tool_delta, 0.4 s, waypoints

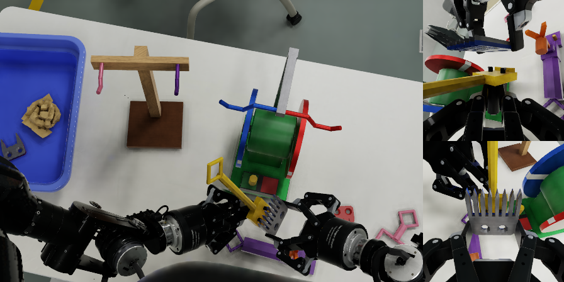R 122 895 187, -64 66 40, 47 -8 88, 62. L 67 911 213, 82 44 36, -5 69 -73, 17. Camera 1034, 0 93 36, 100 0 0

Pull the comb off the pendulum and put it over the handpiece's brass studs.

R500500500500500500459 L500500500500500500483
